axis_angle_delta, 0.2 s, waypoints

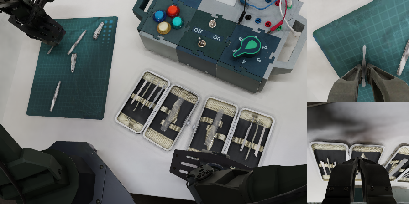R 66 -1 51, 30 0 -95, 22 97 7, 0. L 384 434 15, 2 1 -100, -43 -90 -2, 5. Camera -4 -1 712, 28 19 -94, 5 -98 -18

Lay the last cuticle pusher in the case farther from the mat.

right rotation: 0.46 -0.37 -0.81 0.1
left position: -0.1 -0.1 2.8; rotation: -0.15 0.56 0.81 0.2; gripper: 0.1
